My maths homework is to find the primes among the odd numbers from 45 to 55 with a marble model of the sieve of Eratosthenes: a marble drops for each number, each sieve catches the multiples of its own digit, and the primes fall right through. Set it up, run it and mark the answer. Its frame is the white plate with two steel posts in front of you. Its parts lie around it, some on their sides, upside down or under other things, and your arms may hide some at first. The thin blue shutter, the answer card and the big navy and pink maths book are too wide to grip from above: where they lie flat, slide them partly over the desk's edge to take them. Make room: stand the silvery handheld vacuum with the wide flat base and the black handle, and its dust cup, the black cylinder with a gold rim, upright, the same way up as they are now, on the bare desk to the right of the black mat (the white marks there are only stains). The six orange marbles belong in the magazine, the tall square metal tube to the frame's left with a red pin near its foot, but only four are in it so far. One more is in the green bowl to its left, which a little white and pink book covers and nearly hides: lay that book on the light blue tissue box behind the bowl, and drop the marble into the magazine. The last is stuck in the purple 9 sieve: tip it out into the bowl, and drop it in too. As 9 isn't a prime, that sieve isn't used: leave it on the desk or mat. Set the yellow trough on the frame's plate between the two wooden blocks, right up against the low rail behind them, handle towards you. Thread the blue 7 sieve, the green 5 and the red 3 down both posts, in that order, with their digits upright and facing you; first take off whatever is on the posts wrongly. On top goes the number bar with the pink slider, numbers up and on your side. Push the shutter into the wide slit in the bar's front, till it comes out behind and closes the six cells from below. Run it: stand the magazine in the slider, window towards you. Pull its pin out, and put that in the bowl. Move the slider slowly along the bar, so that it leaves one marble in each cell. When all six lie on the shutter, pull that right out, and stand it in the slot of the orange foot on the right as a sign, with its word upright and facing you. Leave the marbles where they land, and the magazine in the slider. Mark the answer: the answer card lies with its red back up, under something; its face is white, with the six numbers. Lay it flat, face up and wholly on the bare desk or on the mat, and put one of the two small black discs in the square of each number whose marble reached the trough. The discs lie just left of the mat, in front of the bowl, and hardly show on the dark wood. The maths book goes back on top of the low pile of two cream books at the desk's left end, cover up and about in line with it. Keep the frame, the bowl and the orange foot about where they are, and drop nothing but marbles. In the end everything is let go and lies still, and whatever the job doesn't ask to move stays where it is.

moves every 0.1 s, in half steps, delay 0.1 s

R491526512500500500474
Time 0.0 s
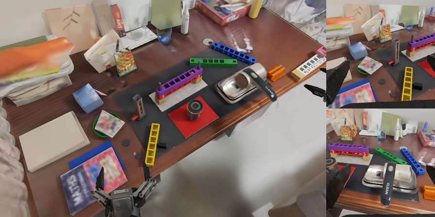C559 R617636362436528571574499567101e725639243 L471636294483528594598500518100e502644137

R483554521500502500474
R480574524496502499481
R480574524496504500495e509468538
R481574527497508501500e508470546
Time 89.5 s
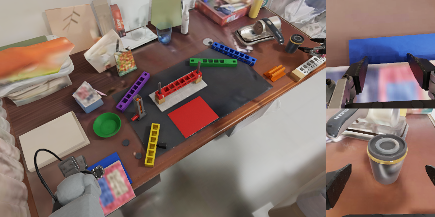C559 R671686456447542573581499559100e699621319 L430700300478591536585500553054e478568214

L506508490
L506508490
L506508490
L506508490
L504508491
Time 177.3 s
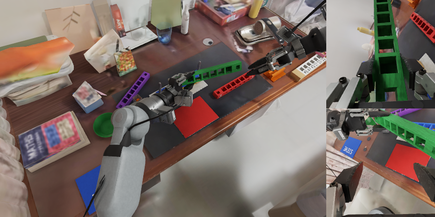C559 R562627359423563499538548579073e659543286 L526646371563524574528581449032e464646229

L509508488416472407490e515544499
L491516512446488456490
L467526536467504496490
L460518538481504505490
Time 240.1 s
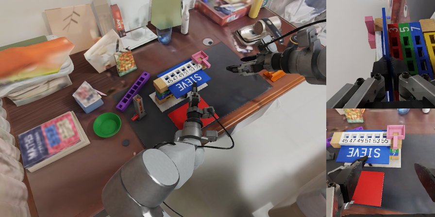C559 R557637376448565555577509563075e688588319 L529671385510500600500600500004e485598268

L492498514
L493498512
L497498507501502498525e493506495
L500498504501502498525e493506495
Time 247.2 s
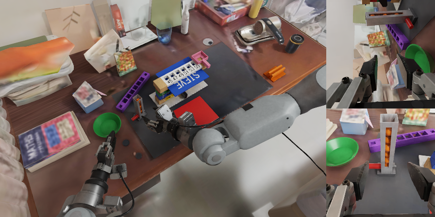C559 R481676353439548563572500569057e608613336 L455668327510525596498597475027e466598182

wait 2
R484510519502512501500
R467520534502522501500
R470520523500516500500
R479514526498512499500e474544490
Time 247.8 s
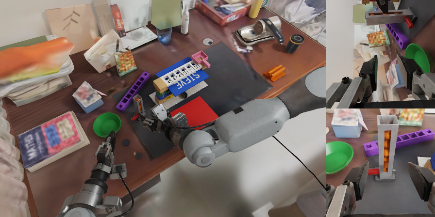C559 R477678356445547569578499563057e603616333 L454668327510525596498597475027e466598182

R481512527500512500500e479552492
R479518520497510501500
R482518514497508501500
R492512510497506501500
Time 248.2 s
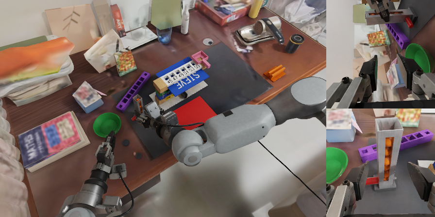C559 R473679361449546573582498558057e599627332 L454668327509525596498597475027e466598182

R497524503493504502500e502546494
R493508508e501520496
R492510510e501520496
R491510507
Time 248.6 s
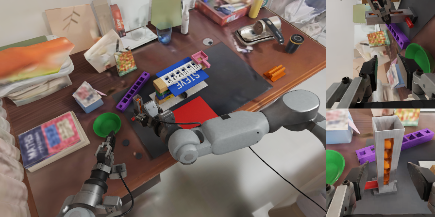C559 R472682364450547573583499556057e599641330 L454668327509525596498597475027e466598182

R491510507
R493508508e501504498
R494504504498502499460e498496499
R496502499500502500460
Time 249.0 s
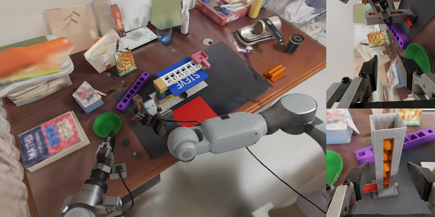C559 R471684365450547573582500557051e600644329 L454668327509525596498597475027e466598182

R497498497501502498460
R499502497501502498472
R497502497501502498475
R497502497501502498475
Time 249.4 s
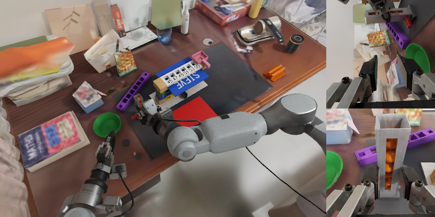C559 R471683366450547573582500557026e600644329 L454668327509525596498597475027e466598182

R497502497501502498475
R497502497
R497502497
R497502497
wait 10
R500468500500500500490
R500436500
R502400505e504418519
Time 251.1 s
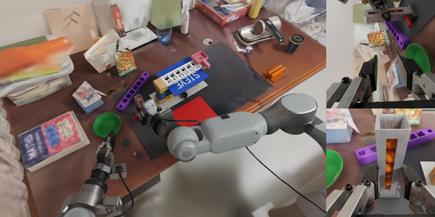C559 R472682365450548572582500557026e600642330 L454668327509525596498597475027e466598182

R507380516e508402523
R517366528507500503490
R524370527
R533372532
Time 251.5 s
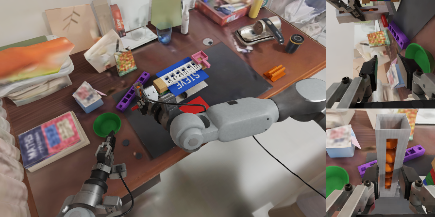C559 R474663366450548572582499557026e602628333 L454668327509525596498597475027e466598182

R539372537e544420519
R552382548e557420520
R561386554
R570406557
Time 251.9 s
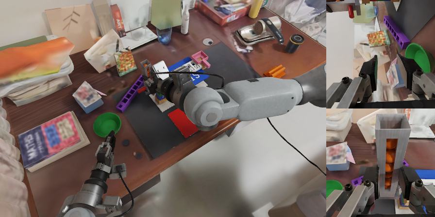C559 R483643374450548572582499557026e612616337 L454668327509525596498597475027e466598182

R573414561
R568432557
R560446549e566468506
R555458541e561470504
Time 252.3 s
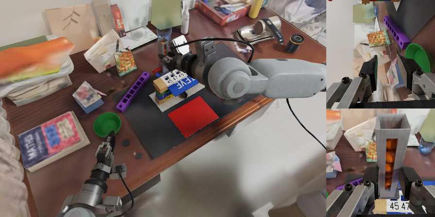C559 R497631385450548572582500557026e626610340 L454668327509525596498597475027e466598182

R540466530
R541474533
R546478535
R563472552
